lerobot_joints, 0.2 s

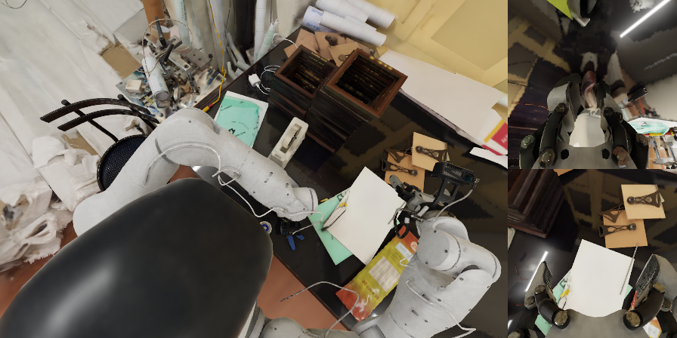R joints -28 -31 68 -99 -21 7 75, 560 -353 214, 78 21 -59, 26 -97 0, 120. L joints 143 100 -152 -88 7 -48 -52, 333 -72 12, 13 11 -99, -63 78 0, 19. Camera 179 -47 786, 23 16 -96, 59 -81 1
{"right_j1.pos": -27.5, "right_j2.pos": -30.7, "right_j3.pos": 68.3, "right_j4.pos": -99.3, "right_j5.pos": -21.4, "right_j6.pos": 6.9, "right_j7.pos": 74.7, "right_grip.pos": 100, "left_j1.pos": 142.9, "left_j2.pos": 100.3, "left_j3.pos": -152.4, "left_j4.pos": -88.2, "left_j5.pos": 6.6, "left_j6.pos": -48.2, "left_j7.pos": -52.3, "left_grip.pos": 16}

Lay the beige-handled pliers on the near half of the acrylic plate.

{"right_j1.pos": -27.5, "right_j2.pos": -30.7, "right_j3.pos": 68.3, "right_j4.pos": -99.3, "right_j5.pos": -21.4, "right_j6.pos": 6.9, "right_j7.pos": 74.7, "right_grip.pos": 100, "left_j1.pos": 141.5, "left_j2.pos": 99.9, "left_j3.pos": -153.0, "left_j4.pos": -88.4, "left_j5.pos": 5.0, "left_j6.pos": -49.0, "left_j7.pos": -52.9, "left_grip.pos": 0}
